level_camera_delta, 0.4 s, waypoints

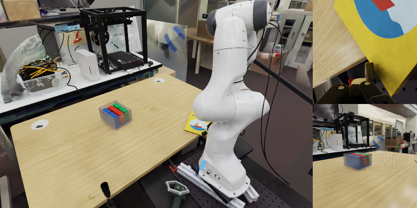R 273 696 734, -82 57 -9, 57 82 5, 48. Camera 693, 0 55 84, 100 0 0

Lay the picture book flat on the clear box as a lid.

R493492502500501501460
